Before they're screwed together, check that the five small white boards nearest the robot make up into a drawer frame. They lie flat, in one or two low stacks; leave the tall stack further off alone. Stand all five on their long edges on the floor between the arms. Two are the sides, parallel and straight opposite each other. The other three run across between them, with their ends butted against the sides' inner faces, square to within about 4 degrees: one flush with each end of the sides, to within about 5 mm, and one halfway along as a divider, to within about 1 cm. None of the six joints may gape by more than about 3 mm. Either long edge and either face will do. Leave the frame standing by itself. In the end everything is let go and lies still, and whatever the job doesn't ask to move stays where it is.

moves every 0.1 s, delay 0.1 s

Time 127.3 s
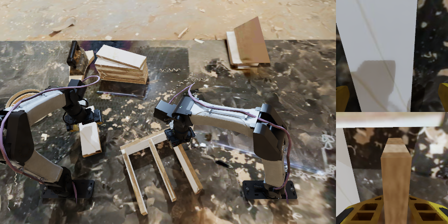C557 R506693332492600494591510540016 L406702358504600502595496530093

R517508505504499490490 L490503501497500504500
R516506505504499491490 L492501500497499503500
R515504504504499491490 L494500499498499502500
R515503504504499492490 L495499498
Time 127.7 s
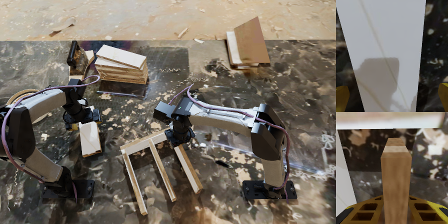C557 R507695333494600494591508540016 L404703359501600501596498529093

R515502504504499492490 L496499497
R515502503504499492490 L496499496497499501500
R514502502503499493490 L496499496497499501500
R512502501502499494490 L497499497
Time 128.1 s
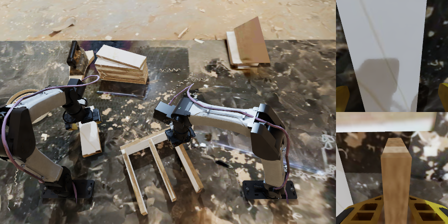C557 R508695334497600496592504540016 L404703360501600502596498529093

R508501499501499496490 L498500496
R504500499 L499501495
L499501496
L500501498
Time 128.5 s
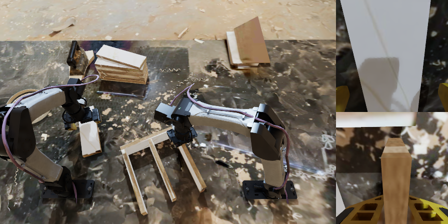C557 R510695334501600498592500540016 L403703359501600500596499530093

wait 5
R499500501
hold
R498500504
R498500507
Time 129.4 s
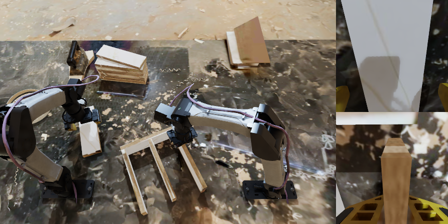C557 R510695334502600498591499541017 L403703359501600499595500530093

R498501510
R497499512
R496498512
R496498512
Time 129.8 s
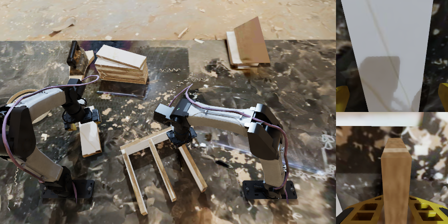C557 R510697334503600497591499542017 L403703359501600499595500530093

R497500510
R497501508
R496502507
R496503507
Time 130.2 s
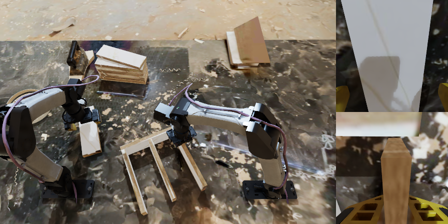C557 R510697335503600497591498542017 L403703359501600499595500530093

R497504507
R497506507
R498507506
R499508506
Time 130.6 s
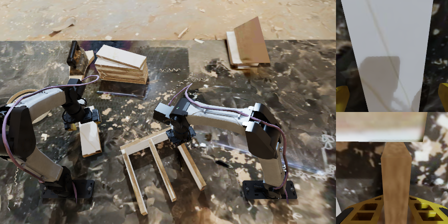C557 R510698336502600498591499542017 L403703359501600499595500530093

R500500500500500500490
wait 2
R501500502
R501500503 L500501500
R501500503 L499502500
R501499504500501500490 L499505500500499500500
R500498505 L498508500
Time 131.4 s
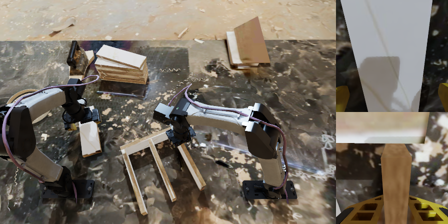C557 R509698336502600498591499542017 L403703359501600500595500530093

R500497506500502501490 L498510499
R500496508 L497512497
R500496507 L497513495
R499496506 L497513495
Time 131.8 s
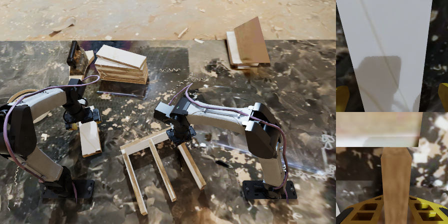C557 R510698336502600498591499542017 L403704360501600501595499530093

R497496505 L498513495
R497496505 L498513496
R497497505 L498513495
R497497505 L498513495
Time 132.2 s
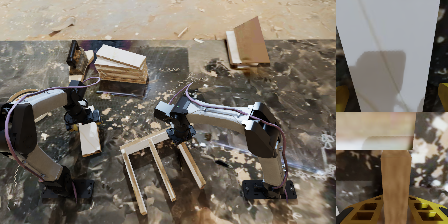C557 R510698337502600497591499541017 L403708360501600500595499530093

R497499504 L498512495
R497501503 L498512495
R498503501 L498510495
R499503501 L498509495
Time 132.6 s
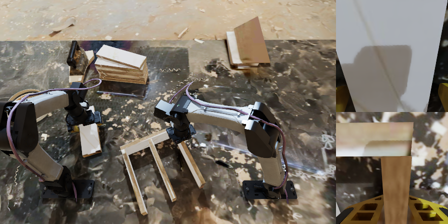C557 R510698338502600498591499541017 L403710360501600500595499530093

R498501502 L498507495
R498501502 L498506494
R498501501 L498505493
R498501501 L498505493
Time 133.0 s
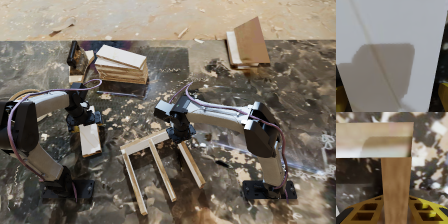C557 R510698338502600498591499541017 L403711361501600501595499530093

R498501501 L498504495
R498501501 L498502497
R498501501 L499501498
hold
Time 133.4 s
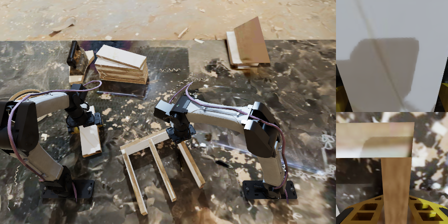C557 R509698338502600498591499541017 L402712359501600500595500531093

R500501500500501500524 L500500499500499500472
R500501500500501500524 L500500500500499500472
R501500500500501500520 L500500500500499500485
L500500500500500500488
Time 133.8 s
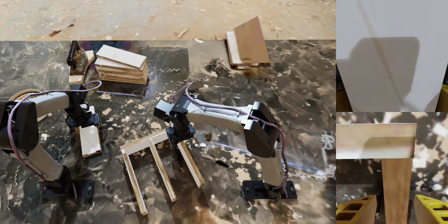C557 R509698338501600498591500541039 L402712359501600500595500531079

L500500500500500500488
L500500500500500500488
R500497500 L500492500
R500494500 L500484500
R500484500 L508471495501499498490
R500475500 L515458490502499497490
R500471500500500501500 L526454486504499494490
R501473498499500502500 L535455485506499491490
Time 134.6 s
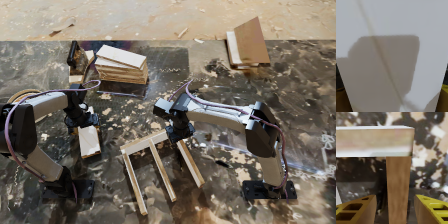C557 R508695339500600498591501541039 L403707356501600498595500532079

R503475497498500502500 L540462482506498489490
R503478497 L529473486503498491490
R499477498498499505500 L529477483503497491490
R496476498497499508500 L530478480502497490490
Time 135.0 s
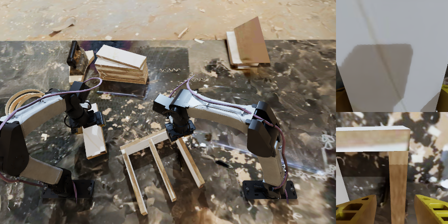C557 R508691339499600496592502540039 L413697352508600504594491533079

R494474498496498511500 L537474476504498489490
R495475499498498511500 L531476482504498490490
R492472499498498512500 L531476482504497490490
R489471499498497513500 L532478481503497489490
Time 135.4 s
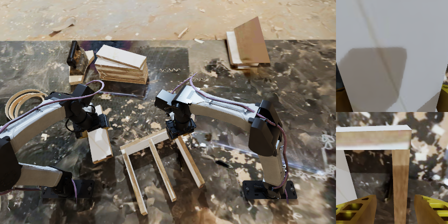C557 R507688339494599492592509539039 L422692347515599507593484533079

R487470499497497515500 L537475477504497488490
R489474499498497513500 L530478483503498489490
R488471499498497514500 L531477485504497489490
R486468499498497515500 L533478484504496489490
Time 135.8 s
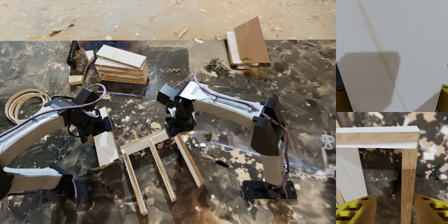C557 R506685339486598487590518539039 L431688341522597510591476534079

R483464500497497517500 L540474482505497487490
R487468500499497514500 L532477488506497488490
R486467499499497514500 L533477492506496487490
R486466498498497515500 L537476492507495486490
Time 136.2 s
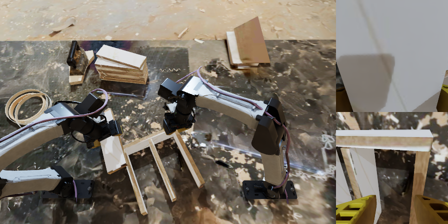C557 R502680340476596483588528538039 L439684334528595512589469535079

R483462498497497516500 L545473489508496485490
R488467498498497513500 L536475495507497486490
R488468497498497513500 L537474498508495485490
R488470496496497513500 L541472499509495484490
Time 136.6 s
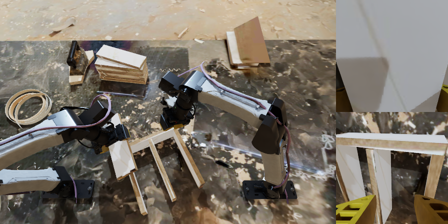C557 R498673340466592480584539537039 L449681329535593514586462535079

R486467497496497515500 L550469495510496482490
R488471498497497513500 L542470499509496483490
R488473497497497512500 L543469503509495482490
R487472496496496513500 L548468503510494482490
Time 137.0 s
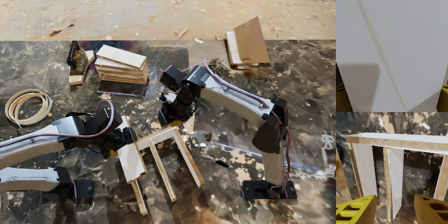C557 R495667340457587476580549535039 L459678325542589519581454536079

R484470497496496514500 L555466500510495480490
R487477498496497511500 L549466501509497481490
R489483497496497509500 L547461504509496480490
R491488497496497507500 L544460505510496480490
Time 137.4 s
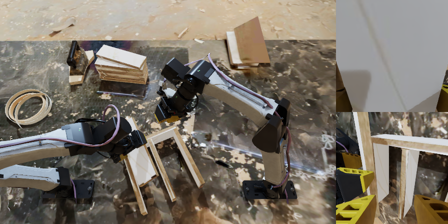C557 R492659341448581473573558535039 L468678323547585523577448536079

R491490497496497507500 L545460502509497481490
R491489498497497507500 L542462502508497481490
R492490498497498507500 L538462504508497482490
R492491499498498506500 L534463504507498483490
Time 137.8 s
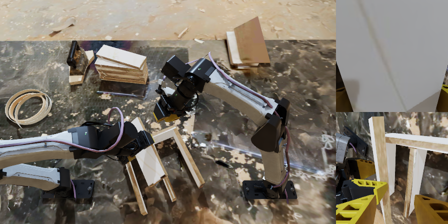C557 R491657340445578471571562534039 L475676321551582527574442535079

R493493499498498505500 L529464505507498484490
R493493500499498505500 L527464504506499485490
R493494500499498505500 L527464503506499485490
R493494500499498504500 L528465502506500485490
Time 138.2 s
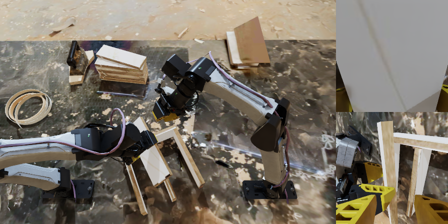C557 R490656340444577469569564533039 L478675321553579530571439535079

R493494500499498505500 L529465502506500485490
R493493500499498505500 L528464502506500485490
R494495499499499504500 L526464503506500486490
R495495500500499504500 L523465503506500486490
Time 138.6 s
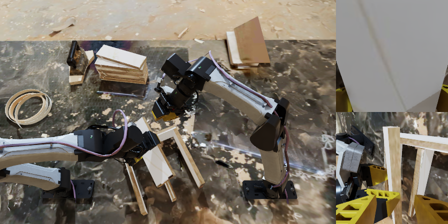C557 R489655340443575468568566533039 L481675320555578531570437535079

R495496500500499503500 L521466504505500486490
R495496500500499503500 L520467504505500487490
R495496500500499503500 L519467503505500487490
R495496500500499503500 L519468503505500488490
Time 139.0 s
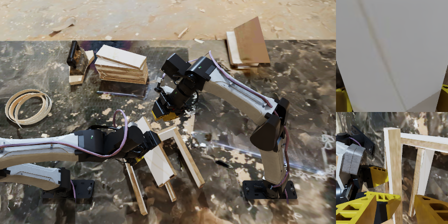C557 R489655340442575468568566533039 L482674321556577532568436534079

R495496500500499503500 L517470503504500488490
R496497500 L513477503503500491490
R497499500 L507487501502500494490
L502493500
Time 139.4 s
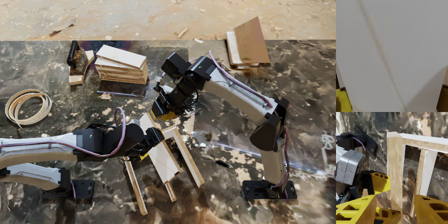C557 R489654340441574468566567533039 L486668322562571534563429532079

L500496499
L499498499
L498499500
hold
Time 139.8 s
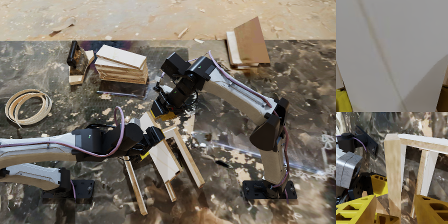C557 R488654340441574468566568533039 L487666322564569535561427532079

hold
L499502500
L499503500
L499503500
L499503500
L499503500
L499503500
L499503500
L499502499
L499503499
L499502499
R499502499 L499502500
R497504498 L499502500
R493509495 L499502499
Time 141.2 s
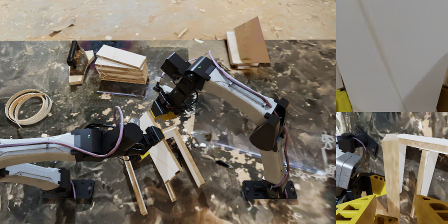C557 R488654340440573468566568533039 L487666322564568535561427531079

R489515493 L500502499
R485520489 L499502499
R482519487 L499502500
R483516490 L499502499
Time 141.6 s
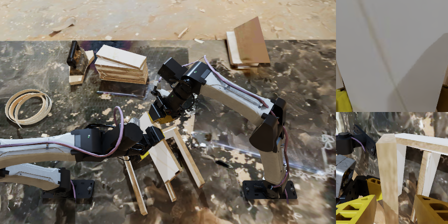C557 R485659338441573466566568533039 L487666322564569535561427531079

R485514493
R489510497
R492509499
R495506500
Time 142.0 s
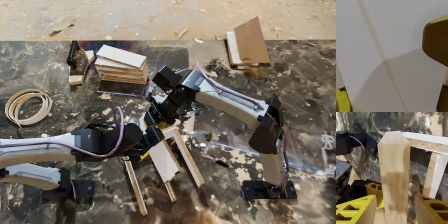C557 R481662335440573466565569533039 L486666322564569535561427531079

R498505500
R499506500
R500506499
R500505499
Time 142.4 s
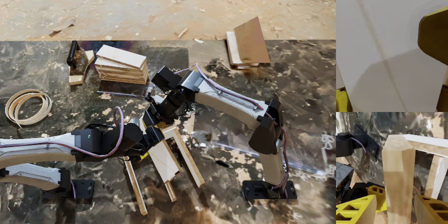C557 R480662335439572467564569533039 L487666322564569535561428531079

R500505499
R501504499501501498461
R500502500500501499461
R501501501500501499483
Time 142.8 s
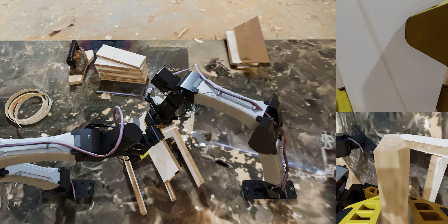C557 R480664335440573467565568534017 L486666321564569535561427532079

R501501501499501499484
R501501500499501499484
R501501500499501499484
L501501501500500501516
L501501501500500501516
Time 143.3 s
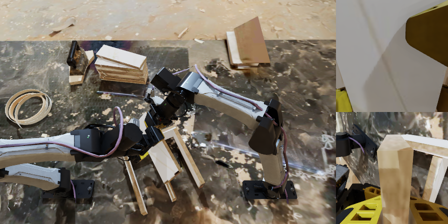C557 R480664335440573467565568534016 L486666321564569535561427532080

L501501501500500501512
R499497498
R499495497
R499495497499498502490
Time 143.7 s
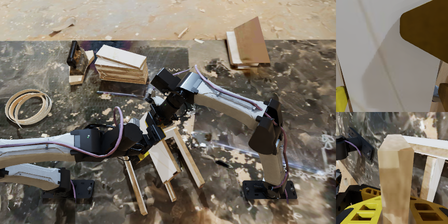C557 R481665336442575469568566532016 L486666321564568535561427531093

R498495497500498503490 L494496498
R498495498500498503490 L488491494
R498495498500498503490 L476483490
R498495498 L466476487
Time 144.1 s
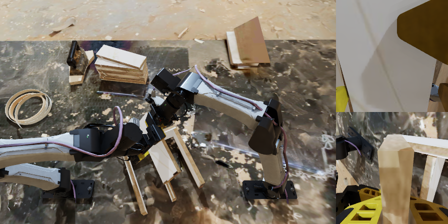C557 R481665335442575469568566532017 L486665321564569534561428531093

R498496499 L464475489
R499497497501498501490 L459482492
R500498494502497501490 L455491494499498503500
R500499491503496500490 L450496494499498505500
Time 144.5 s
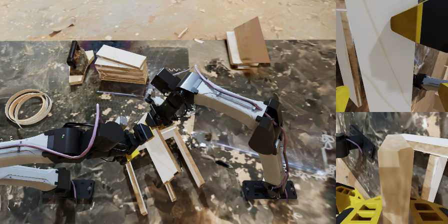C557 R480665335441574468566567533017 L477655317567566534559425529093

R502501483505492499490 L447499494498498505500
R504502477506489498490 L446505494498499506500
R506503473508488497490 L445509495498499507500
R508502480507491497490 L458514496498499508500
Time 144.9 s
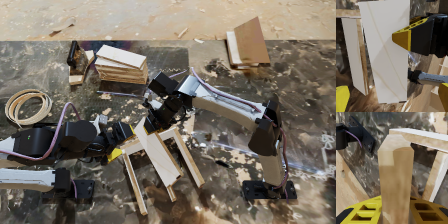C557 R479665330444575465563567541016 L463648315569563535556423530093

R510502479508490496490 L459514494498500508500
R512500478510489496490 L458513494497501508500
R512499475512488496490 L455511495497500508500
R513500467514484495490 L459509494497501507500
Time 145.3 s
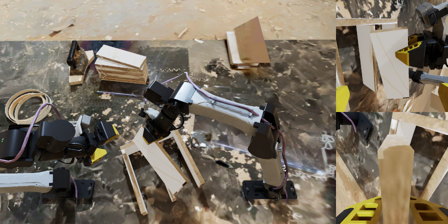C557 R480668322450578461558563551016 L451647315567564536557424530093

R515499462515481495490 L466506492498502506500
R515496474513487496490 L478506493498502505500
R516496474514486497490 L487507494498502504500
R517497474515485496490 L493507495498502503500
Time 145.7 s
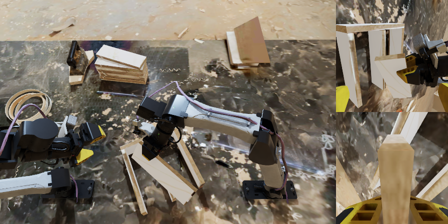C557 R480671309460583460549556567017 L442647314566566536559425531093

R515496481513488497490 L495505497
R515497475514486496490 L495504497
R515498472515484496490 L495504498
R514497481513488497490 L496503498
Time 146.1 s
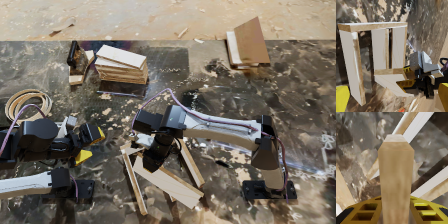C557 R482672300468587462539549578017 L441647313565567535560426530093

R514497477514486497490 L498503499
R514497476515484496490 L499503499
R513496485514488497490 L500502500
R512497479514486497490
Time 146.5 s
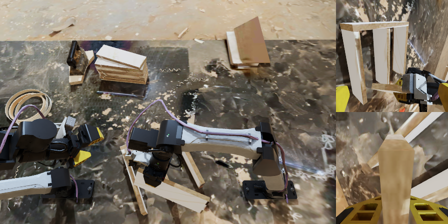C557 R484673289477591465525541588017 L440648312565568534560427531093

R512502476515484496490
R510501486514488496490
R510504480515486495490
R511510479516485493490
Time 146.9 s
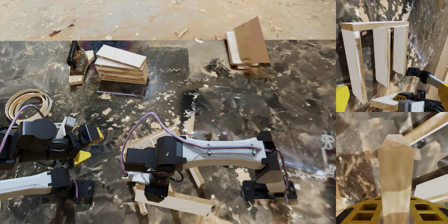C557 R486672277482594469508532594017 L440648312565568534561427531093

R510511488515488493490
R511513483515486493490
R512513482517484493490
R511521487519481493490
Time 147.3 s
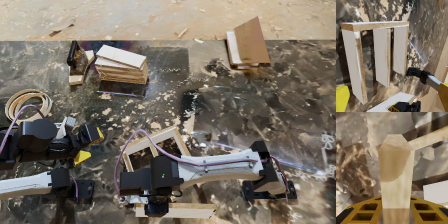C557 R487675268489596476494523597017 L440648312565568534561427531093

R511529490520478493490
R512536506519481493490
R509536519517485494490
R508533525516488495490
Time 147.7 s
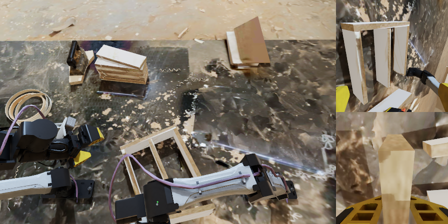C557 R488682261496599484476515596017 L440648312565568534561427531093

R505528524514490496490
R503524522513492497490
R504518520511494497490
R505517520510496496490
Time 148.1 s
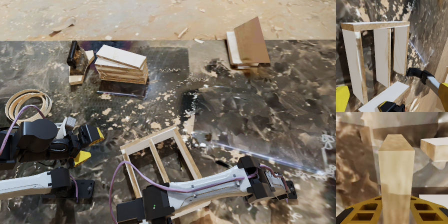C557 R489688263498599490466509594017 L440648312565568534561427531093

R506516520510497496490
R506517520510497496490
R507517521510497495490
R506517521510497495490
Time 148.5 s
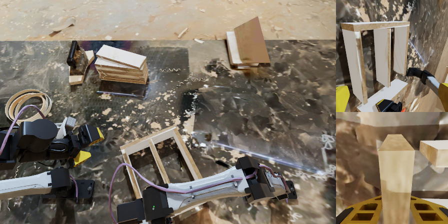C557 R488691264498600492461507592017 L440648312565568534561427531093

R506516521510498495490
R507514520510499495490
R508511519509500496490
R508508519509500496490
